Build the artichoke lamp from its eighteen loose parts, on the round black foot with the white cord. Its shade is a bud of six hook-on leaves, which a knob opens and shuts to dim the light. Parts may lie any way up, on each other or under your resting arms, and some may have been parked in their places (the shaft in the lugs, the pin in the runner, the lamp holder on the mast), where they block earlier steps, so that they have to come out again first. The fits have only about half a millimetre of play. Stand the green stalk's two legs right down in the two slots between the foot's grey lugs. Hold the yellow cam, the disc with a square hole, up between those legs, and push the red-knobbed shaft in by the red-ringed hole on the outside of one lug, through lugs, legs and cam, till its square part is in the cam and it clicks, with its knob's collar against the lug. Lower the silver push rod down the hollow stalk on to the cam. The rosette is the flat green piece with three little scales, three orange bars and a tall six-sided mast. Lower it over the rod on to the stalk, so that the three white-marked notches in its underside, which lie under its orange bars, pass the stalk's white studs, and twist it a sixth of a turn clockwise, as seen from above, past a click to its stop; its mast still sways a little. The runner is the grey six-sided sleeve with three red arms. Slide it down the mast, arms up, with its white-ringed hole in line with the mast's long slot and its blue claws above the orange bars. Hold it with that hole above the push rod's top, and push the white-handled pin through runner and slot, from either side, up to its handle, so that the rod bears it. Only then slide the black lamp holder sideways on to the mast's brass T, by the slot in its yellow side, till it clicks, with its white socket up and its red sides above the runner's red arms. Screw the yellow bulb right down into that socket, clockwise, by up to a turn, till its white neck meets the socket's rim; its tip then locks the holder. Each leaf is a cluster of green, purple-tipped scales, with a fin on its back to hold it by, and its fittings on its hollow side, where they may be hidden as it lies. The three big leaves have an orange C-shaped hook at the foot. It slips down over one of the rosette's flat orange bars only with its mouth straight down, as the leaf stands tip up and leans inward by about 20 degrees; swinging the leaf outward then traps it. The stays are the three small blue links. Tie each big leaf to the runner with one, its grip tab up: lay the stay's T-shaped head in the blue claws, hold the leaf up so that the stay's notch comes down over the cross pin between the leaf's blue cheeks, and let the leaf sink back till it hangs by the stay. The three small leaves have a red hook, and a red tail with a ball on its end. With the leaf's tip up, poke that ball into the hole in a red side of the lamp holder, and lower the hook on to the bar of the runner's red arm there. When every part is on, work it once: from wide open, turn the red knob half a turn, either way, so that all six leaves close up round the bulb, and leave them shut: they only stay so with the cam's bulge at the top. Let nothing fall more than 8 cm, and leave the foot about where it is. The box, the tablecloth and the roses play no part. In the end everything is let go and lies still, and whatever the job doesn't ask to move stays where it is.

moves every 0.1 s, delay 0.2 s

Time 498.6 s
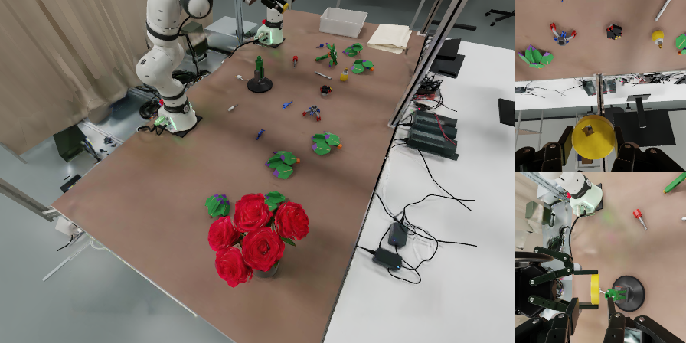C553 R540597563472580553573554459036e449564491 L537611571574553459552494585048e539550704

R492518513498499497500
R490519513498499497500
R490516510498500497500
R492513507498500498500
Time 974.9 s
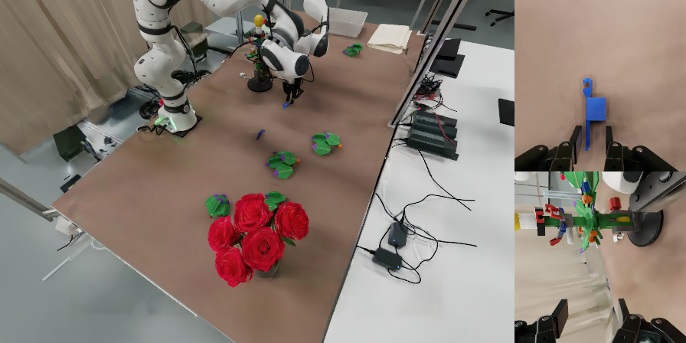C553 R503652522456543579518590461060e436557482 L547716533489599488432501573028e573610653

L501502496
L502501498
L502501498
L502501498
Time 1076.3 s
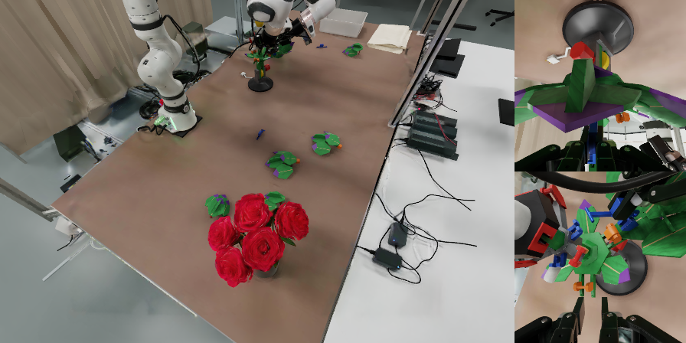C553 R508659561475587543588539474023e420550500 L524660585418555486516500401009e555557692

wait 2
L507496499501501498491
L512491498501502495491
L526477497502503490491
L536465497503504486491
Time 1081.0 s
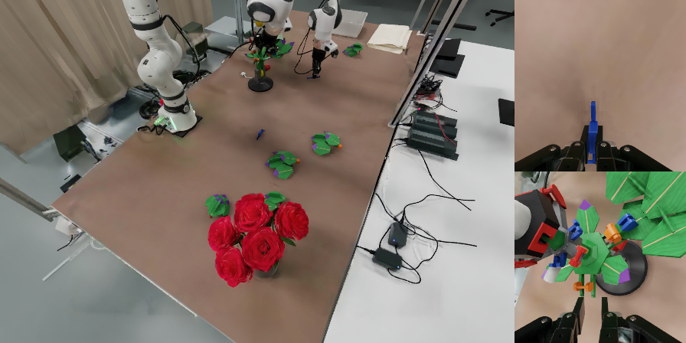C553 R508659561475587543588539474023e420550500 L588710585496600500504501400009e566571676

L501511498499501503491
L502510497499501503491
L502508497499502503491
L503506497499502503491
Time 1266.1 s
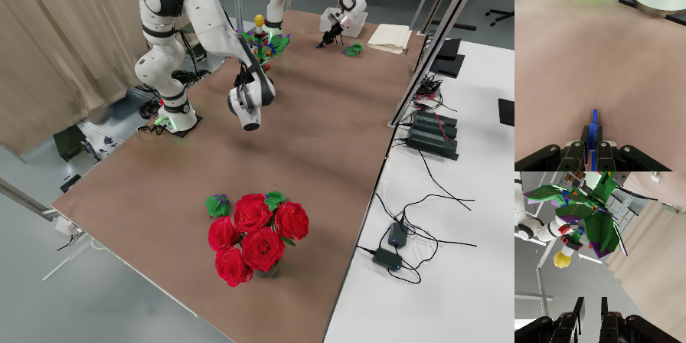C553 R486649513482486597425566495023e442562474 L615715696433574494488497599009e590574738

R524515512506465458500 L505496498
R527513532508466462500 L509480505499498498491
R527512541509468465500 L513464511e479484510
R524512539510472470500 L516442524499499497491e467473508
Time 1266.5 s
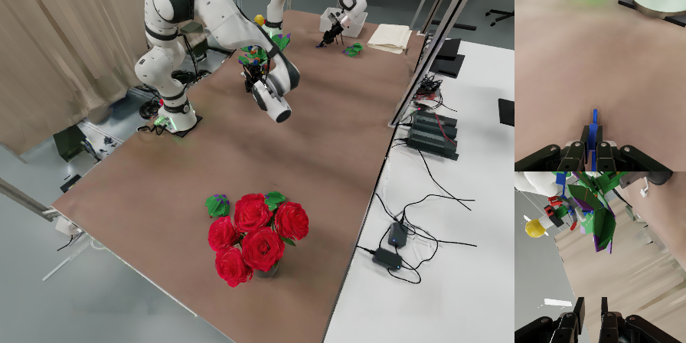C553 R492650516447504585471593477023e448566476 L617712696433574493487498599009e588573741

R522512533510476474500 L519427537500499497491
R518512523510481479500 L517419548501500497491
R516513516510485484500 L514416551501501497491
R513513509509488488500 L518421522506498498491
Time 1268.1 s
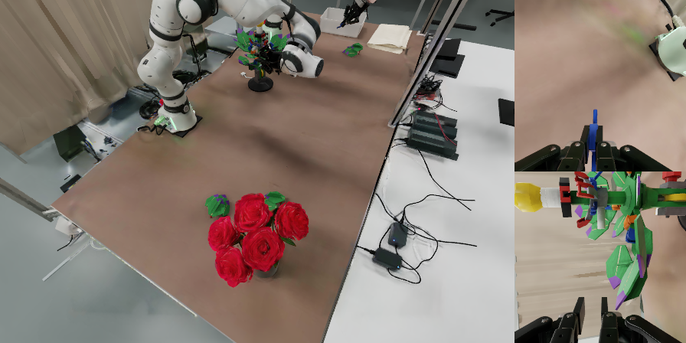C553 R500648535429520567513598485023e454569484 L636669660444581514458457580009e589571720

R503514492503496500500 L485497414516491490491e505519438
R503514492503496500500 L490498441511494493491
R503514492503496500500 L497499467506497496491
R503514492503496500500 L505501490
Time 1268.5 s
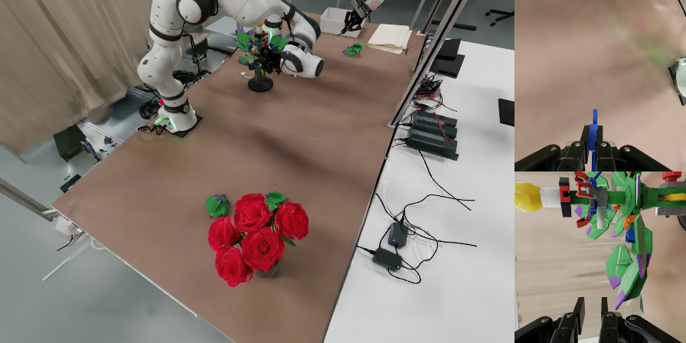C553 R500648535428520567513598485023e454569484 L631668634450584523447450568009e592575707

R503514492503496500500 L510502503
R503513494503497501500 L509502505
R503509496503498501500 L505502502
R501505497503499502500 L501501498
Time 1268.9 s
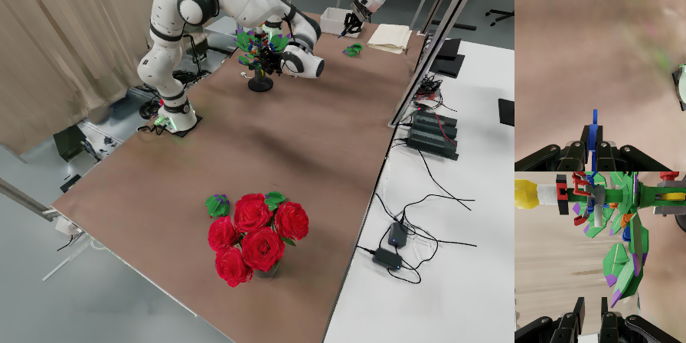C553 R500650534427521565515598485023e456571484 L632668632451584524444449565009e592577702

R500501497 L500501497
R498499496 L499500497
R498498496 L499500497
R497498497 L499500497
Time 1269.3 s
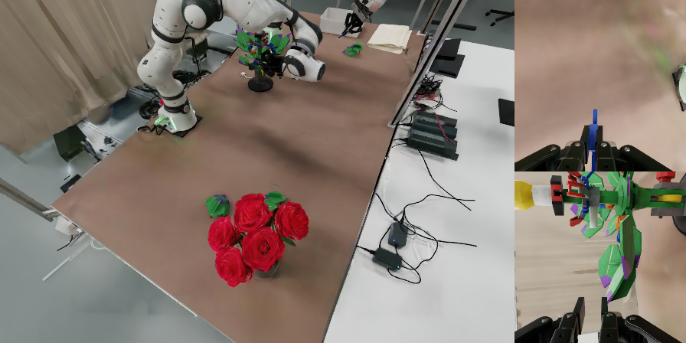C553 R501652534427520565515598487023e458573483 L632668632451584524444449565009e592577702

R497498497 L499500497
R497498497 L499500497
R497498497 L499500497
R497498497 L499500497
R497499497 L500500497
R496499497 L500500498
R497499498
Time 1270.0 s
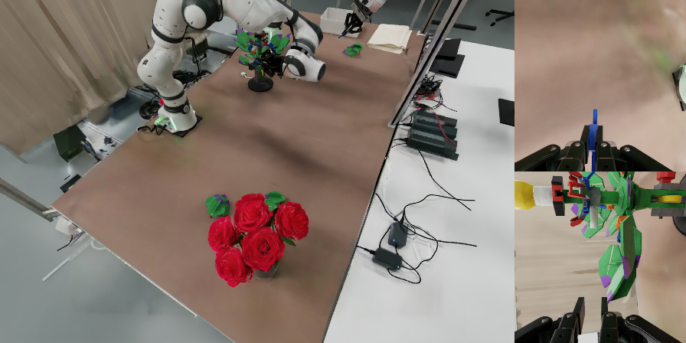C553 R501652534427520565515598487023e458573483 L632668632451584524445449566009e592577702

R497500498
R498500498
R498500498
R498500499
R498500499
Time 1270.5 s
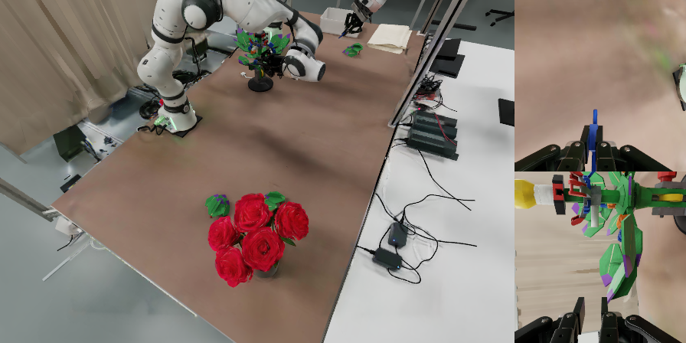C553 R501652533427519565514598487023e458573483 L632668632451584524445449566009e592577702

R498500499
R498500498
R498500498
R498500498
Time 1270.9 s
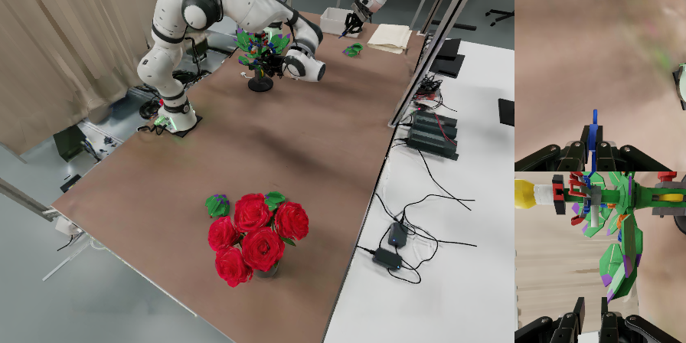C553 R501652533427519565514598488023e458573483 L632668632451584524445449566009e592577702

hold
hold
hold
hold
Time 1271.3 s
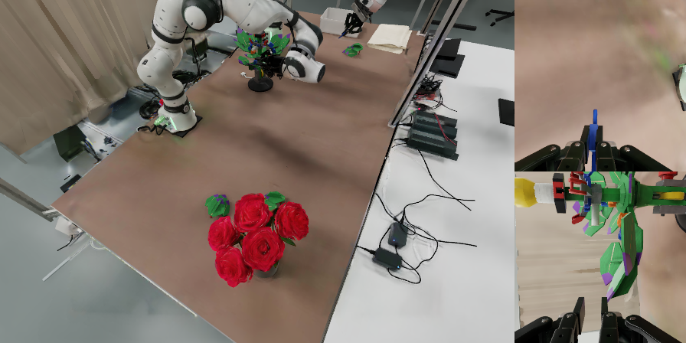C553 R501652533426518565514598488023e458573482 L632668632451584524445449566009e592577701

L489498474504497496491
L478496449508495491491
L465494427511492487491
L456494418513491485491
L453494420513491483491
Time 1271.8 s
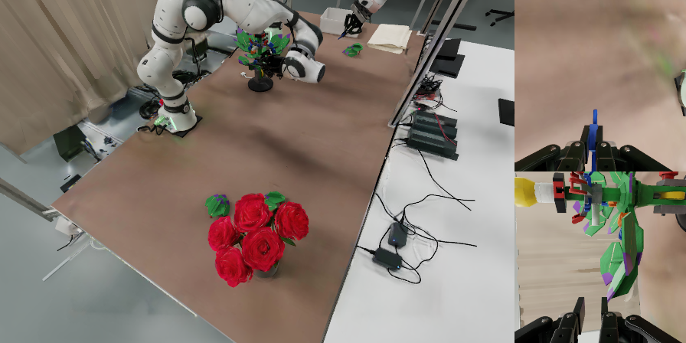C553 R501652533426518565514598488023e458573482 L627667621454585525440449562009e590578695

L456494427512491482491
L456493434510491482491
L456492437508490482491
L453491441506490482491
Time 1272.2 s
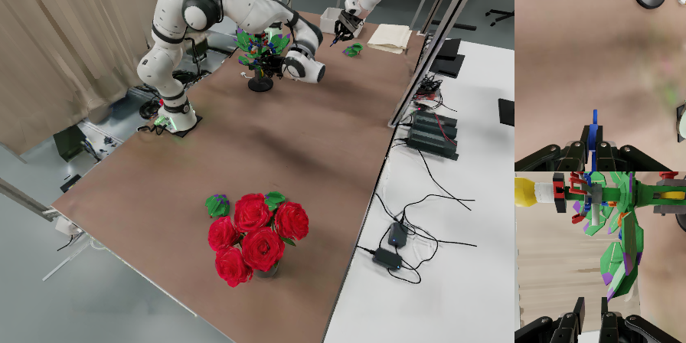C553 R501652533426518565514598488023e458573482 L605663594466588532427454551009e582582678

L450490443505490481491
L445489446504491481491
L442488449502491481491
L439487452501491482491e456509467
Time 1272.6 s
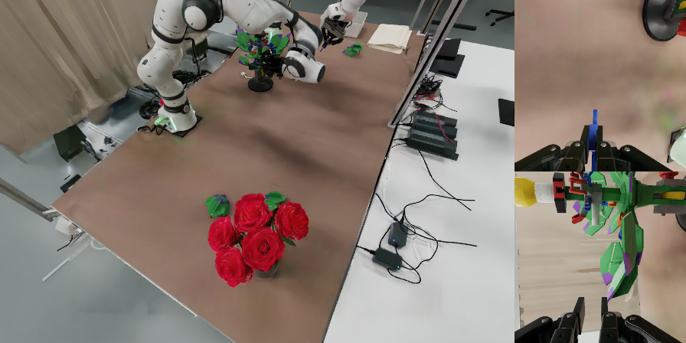C553 R501652533426518565514598488023e458573482 L585659576478591534417464543009e572585666

L437486455499491482491
L437485460498492483491
L435484464497492484491
L438486470497492485491
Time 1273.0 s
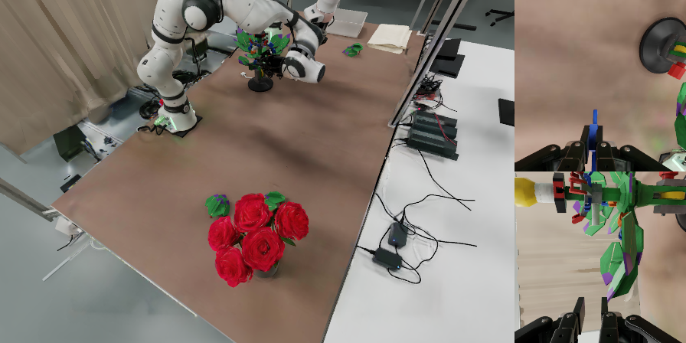C553 R501652533426518565514598488023e458573482 L564655564489594533411476538009e560586658

L441488474496492486491
L438491479495492487491
L433494483495493488491
L431498490495494490491
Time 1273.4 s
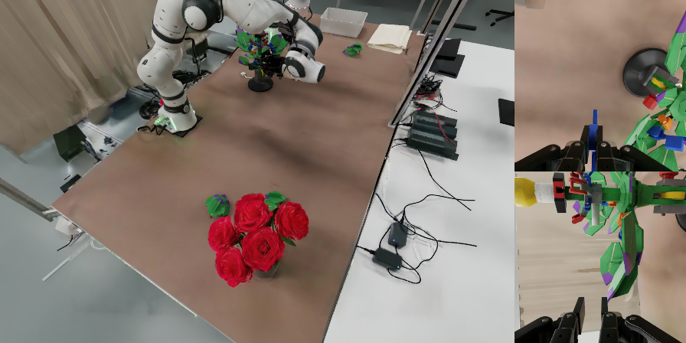C553 R501652533426518565514598488023e458573482 L540650556499596529407488534009e546587653

L430500494495495491491
L436506501496496493491
L443511507496496494491
L453515511497497495491
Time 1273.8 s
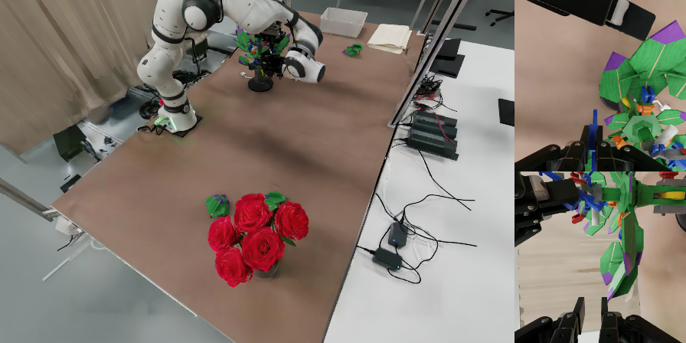C553 R501652533426518565514598488023e458573482 L512649556504596527405495531009e535587652

L461517515498497496491
L477521514498498496491
L489524511498498497491
L499522508498498497491
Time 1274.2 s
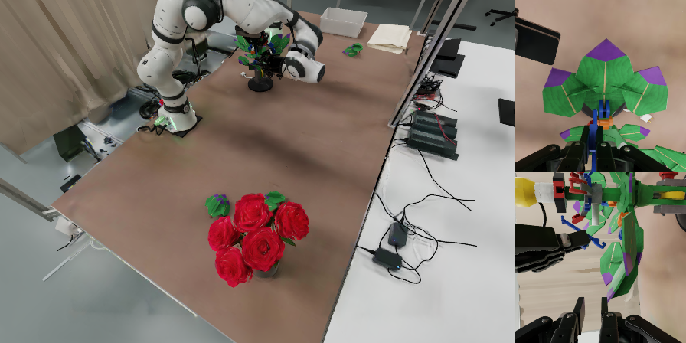C553 R501652533426518565514598488023e458573482 L499654559505596527405497531009e532586652

L504519506498497498491
L507512504497497498491
L507505503497497498491
L506500503497498498491
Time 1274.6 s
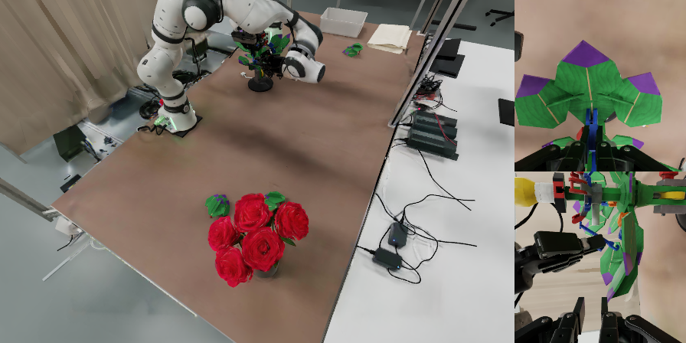C553 R501652533426518565514598488023e458573482 L497660560506596527405497531009e532586653

L504498504497498498491
L503498504497498498491
L503498504498498498491
L504499503498498498491
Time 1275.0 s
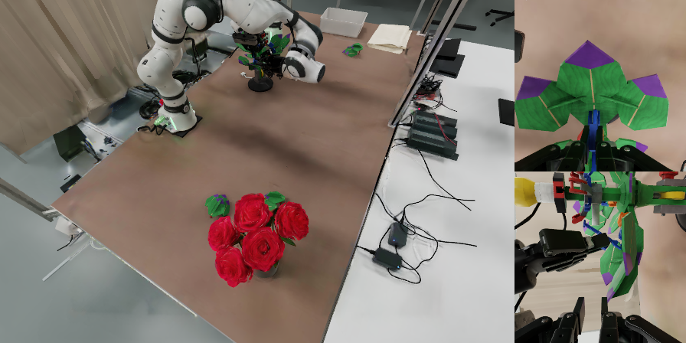C553 R501652533426518565514598488023e458573482 L498661560506596526405498531009e532585653

L504499503498498498491
L504499503498498498491
L504499503498498498491
L504499503498498498491
L504500503498498498491
L503500503498498498491
L503501503
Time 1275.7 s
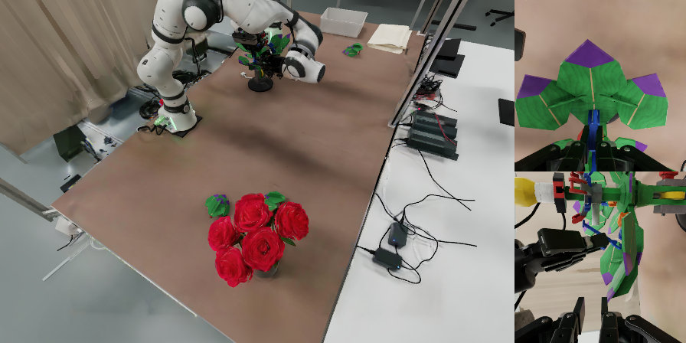C553 R501652533426518565514598488023e458573482 L498660560506596526404498530009e533585653

L502502503
L502503503
L501503502
L502503502
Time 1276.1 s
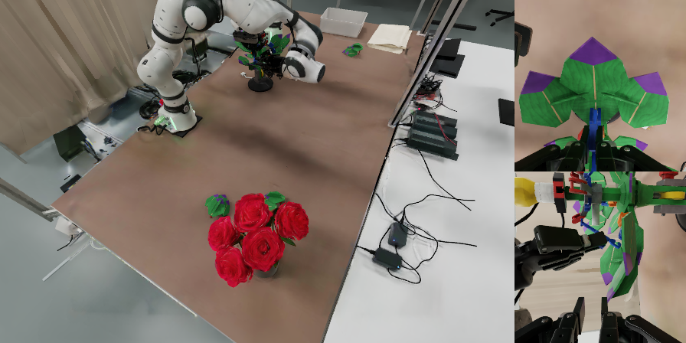C553 R501652533426518565514598488023e458573482 L498660560506597525404499529009e533584654

L502503502
L502503502
L501503502
L501502502
L501502502
L501502501
L502502501
L502502501
L502502501
L502502501
L501502501
L502502501
L502502501
L502501501
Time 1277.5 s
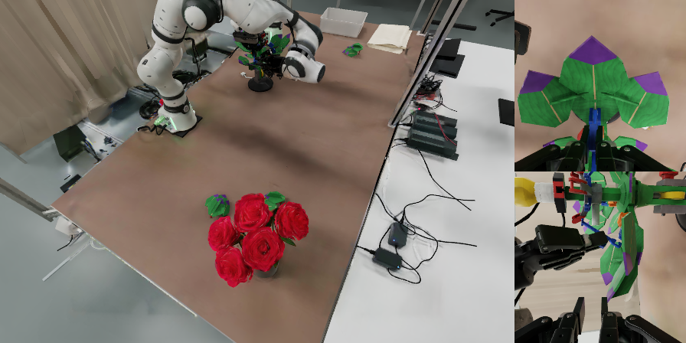C553 R501652533426518565514598488023e458573482 L498660560506597525404499528009e533583654

L502501501
hold
hold
hold
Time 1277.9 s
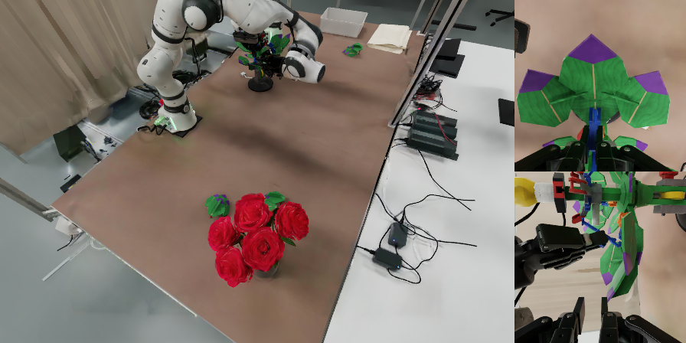C553 R501652533426518565514598488023e458573482 L498660560506597525404499528009e534583655

hold
hold
hold
hold
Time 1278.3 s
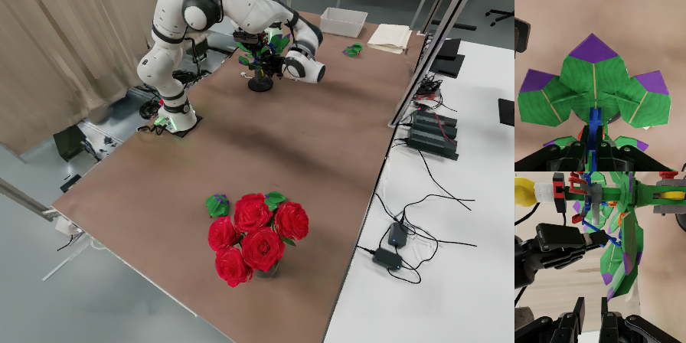C553 R501652533426518565514598488023e458573482 L499660561507597525404500529009e534583655

hold
hold
L500501501499501501491
L500502503498503501491
L501502504498503501491
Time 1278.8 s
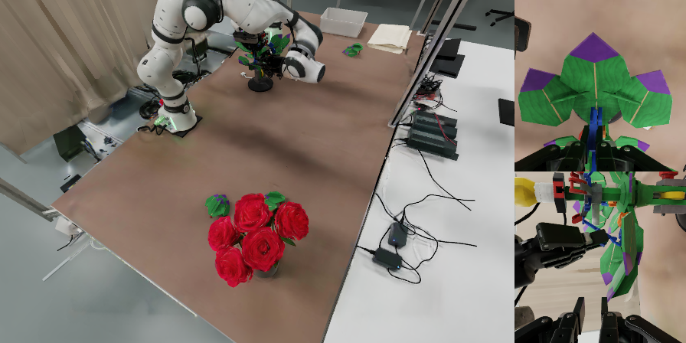C553 R501652533426518565514598488023e458573482 L499660560507597524404500529009e534582655

L502501504
L502499503
L501499502
hold
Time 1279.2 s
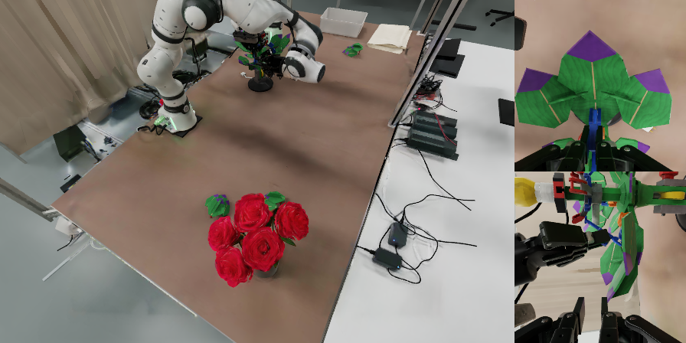C553 R501652533426518565514598488023e458573482 L499661561507597522404500530009e535580657

hold
hold
hold
hold
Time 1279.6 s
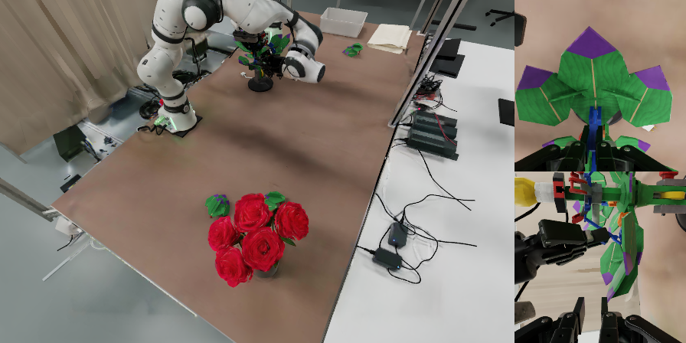C553 R500652533426518565514598488023e458573482 L499661562507597522405500530009e536580657

L501500500
hold
L500501501
L500501502
L499501502
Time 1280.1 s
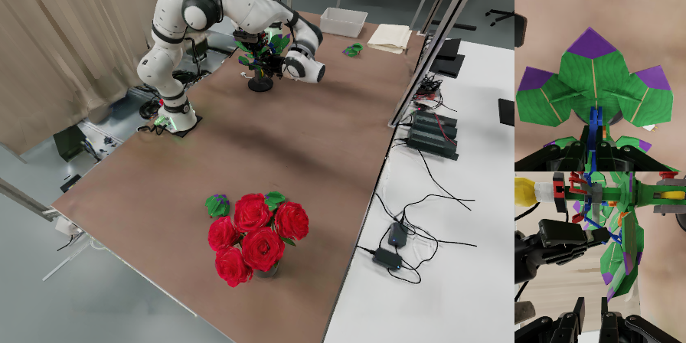C553 R500652533426518565514598488023e458573482 L499661561507597522405500531009e536580657

L499501503
L499501503
L500501503
L500500502
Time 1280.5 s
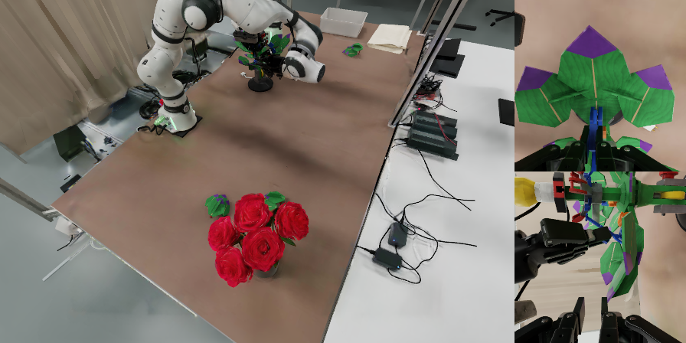C553 R500652533426518565514598488023e458573482 L499662562507597522405500531009e536579657

hold
hold
hold
hold
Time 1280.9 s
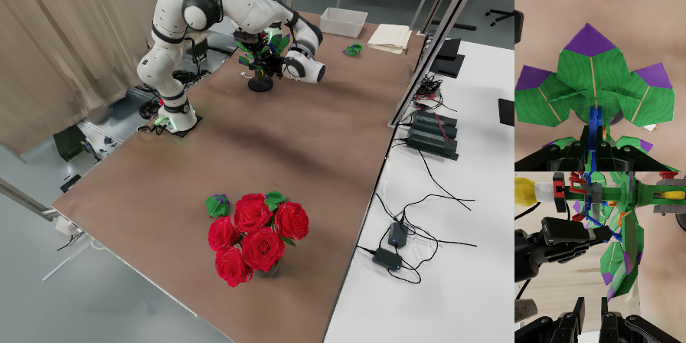C553 R500652533426518565514598488023e458573482 L500662562507597522405500531009e536579657

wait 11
L500501501
L500502502
L501502502
L501502502500499500491
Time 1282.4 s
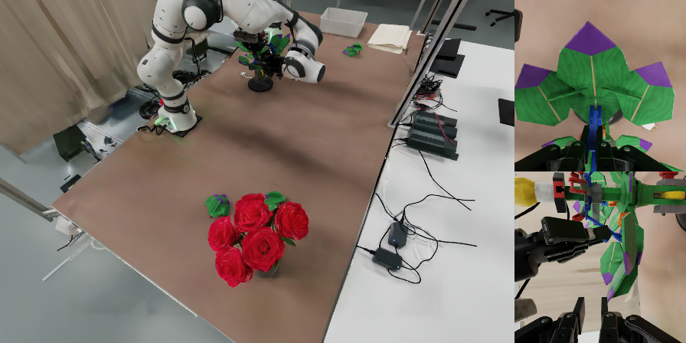C553 R500652533426518565514598488023e458573482 L499662563507597522405499531009e536579658

L501502502
L501502502
L501502502
L501502503
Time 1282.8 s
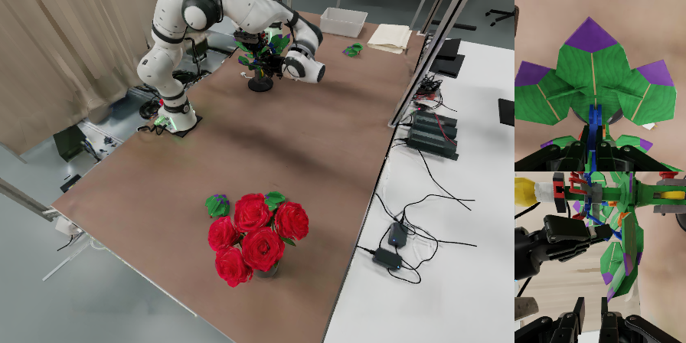C553 R500652533426518565514598488023e458573482 L500663563507597523405499531009e537578658

L501501502
hold
hold
hold
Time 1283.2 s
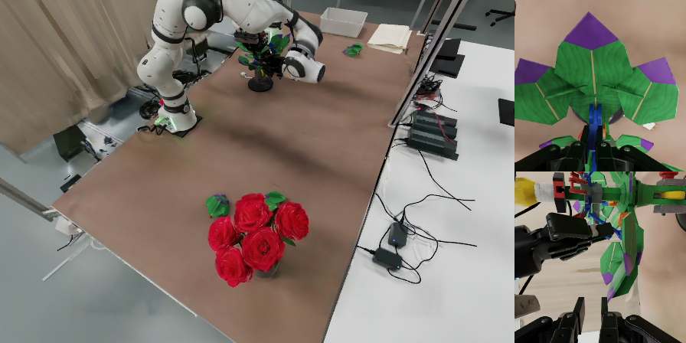C553 R500652533426518565514598488023e458573482 L500663564506597523405499531009e537578659

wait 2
L500498501
L500496503500498500491
L500495503
L500495502
L500493502
L500492503
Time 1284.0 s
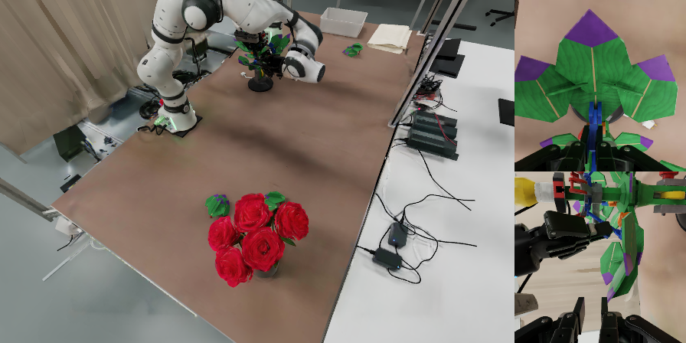C553 R500652533426518565514598488023e458573482 L500662564506597523405499531009e537577659

L500490504498498500491
L501489506497498500491
L501491505497498500491
L501493504
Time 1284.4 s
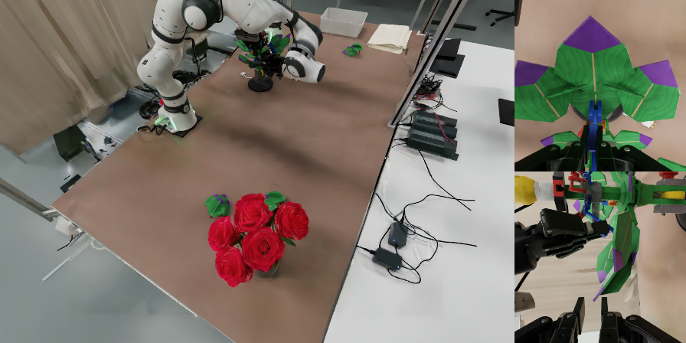C553 R500652533426518565514598488023e458573482 L500660565505598521405499530009e538575661

L501495502
L499497501
hold
hold
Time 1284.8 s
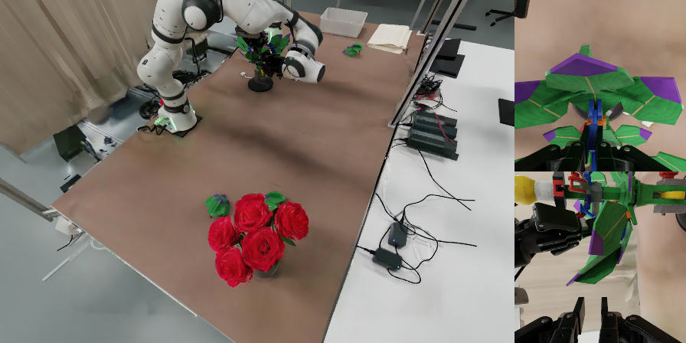C553 R500652533426518565514598488023e458573482 L501659566505598520405499530009e538573663

hold
hold
hold
hold
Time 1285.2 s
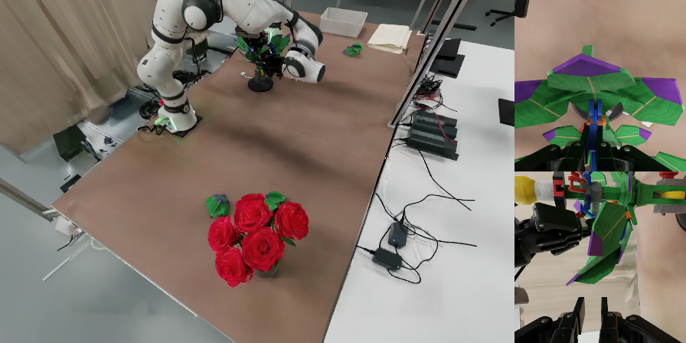C553 R500652533426518565514598488023e458573482 L501659566505598520404499529009e538573663

hold
hold
hold
hold
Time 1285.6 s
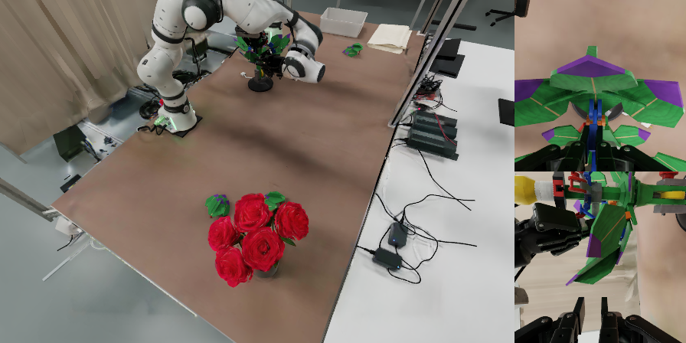C553 R500652533426518565514598488023e458573482 L500659566505598520404499529009e538573663

L500498501499500500491
L501498503498500500491
L501498503
L501499502
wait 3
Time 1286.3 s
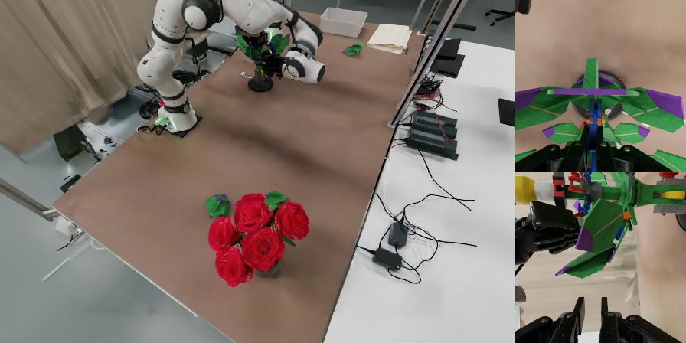C553 R500652533426518565514598488023e458573482 L501658567506598519404500529009e539572664

L500502499
hold
hold
hold
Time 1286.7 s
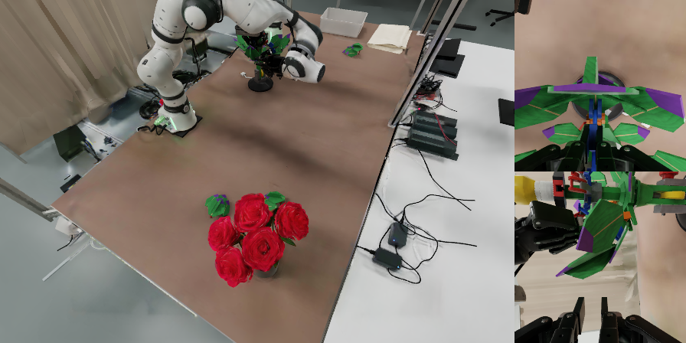C553 R500652533426518565514598488023e458573482 L500659566505598518404500529009e539571664

hold
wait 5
L500500501499500500491
L500499502497500501491
L500499502496500501491
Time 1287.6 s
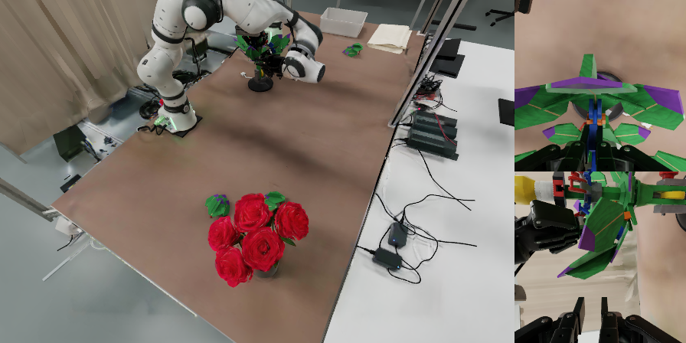C553 R500652533426518565514598488023e458573482 L501659567505598518404500529009e539571665

L502498503496500501491
L502498503497500500491
L501498503
L501499502
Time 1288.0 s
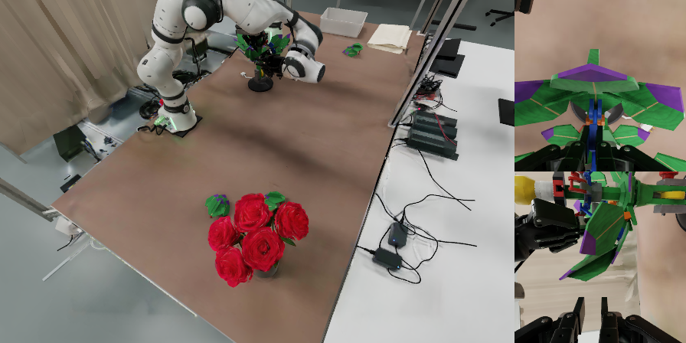C553 R500652533426518565514598488023e458573482 L501659567504599514404500528009e540569667

hold
hold
hold
hold
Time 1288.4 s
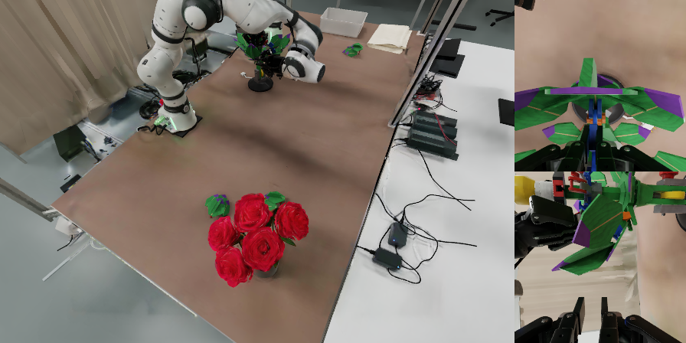C553 R500652533426518565514598488023e458573482 L501658567504599514404500528009e540568669

L500499501497500501491
L500499502495500502491
L501499503495500501491
L502497504497501500491
L501497503
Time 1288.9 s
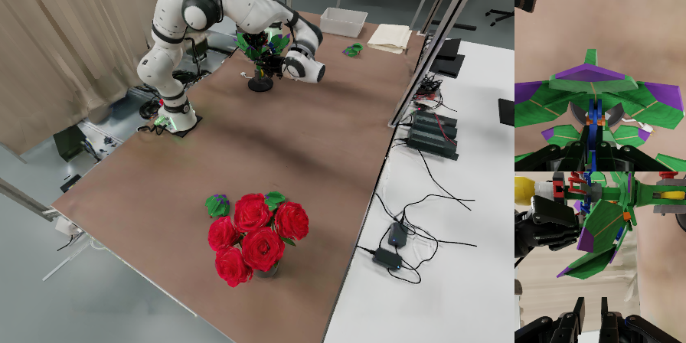C553 R500652533426518565514598488023e458573482 L500659567502599510404499528009e540567670

L500498502
hold
hold
hold
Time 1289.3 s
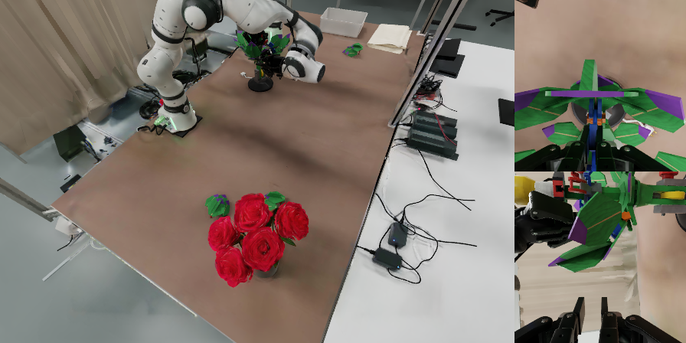C553 R500652533426518565514598488023e458573482 L501658568503600509404501528009e540565672

L499501499498501501491
L499503499495502501491
L499504499494502502491
L500503500494501502491
L501501501495501501491
